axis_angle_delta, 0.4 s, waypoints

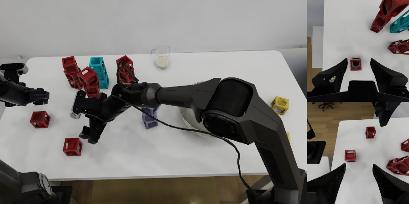R 221 223 105, 2 69 -72, 100 -5 -1, 68. L 316 414 105, 41 -2 -91, 3 -100 4, 67. Camera -123 0 695, 59 2 -81, 1 -100 -2

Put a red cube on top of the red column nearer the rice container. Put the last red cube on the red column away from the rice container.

right position: -3.5 3.3 -2.8; rotation: 0.21 -0.17 0.96 5.3; gripper: 6.8
left position: -2.9 1.1 -2.2; rotation: 0.77 -0.43 0.48 2.0; gripper: 6.8
